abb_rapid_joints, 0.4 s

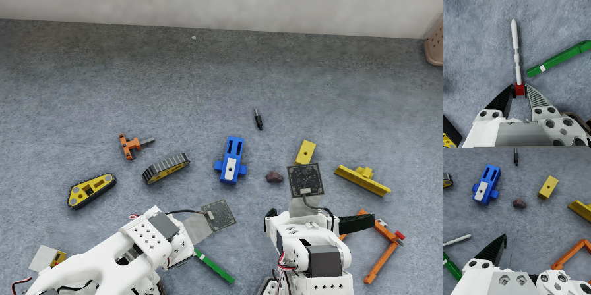R joints -6 -99 81 79 -85, 118 -115 59, 49 4 -87, 12 -99 3, 114. L joints 39 -42 76 56 -107, 60 53 12, 0 0 -100, -88 -48 0, 11. Camera -2 0 553, 41 -1 -91, 3 -100 3
T_ROB_R: MoveAbsJ [-5.8,-99.4,80.6,79.0,-84.5], vmax, fine, tool0;
T_ROB_R: g_MoveTo 113.8;
T_ROB_L: MoveAbsJ [39.2,-41.7,76.2,55.8,-106.6], vmax, fine, tool0;
T_ROB_L: g_MoveTo 11.4;

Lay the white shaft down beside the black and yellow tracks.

T_ROB_L: MoveAbsJ [38.5,-44.5,68.0,67.2,-106.0], vmax, fine, tool0;
T_ROB_L: g_MoveTo 0.0;
